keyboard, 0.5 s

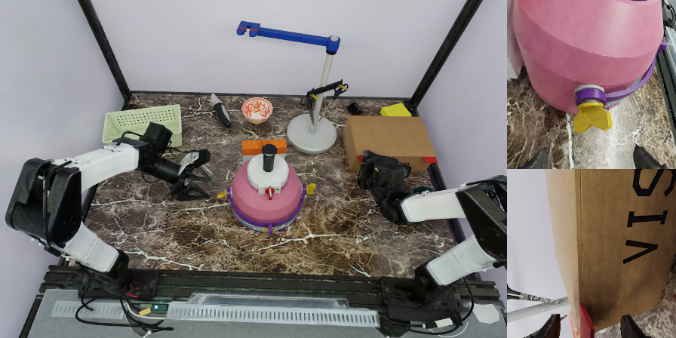R 353 773 560, 3 38 92, -1 92 -38, 48. L -132 745 444, 82 56 -10, 7 -27 -96, 65. Camera 863, 0 83 56, 100 0 0

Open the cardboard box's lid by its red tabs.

R> r46 w6 k3
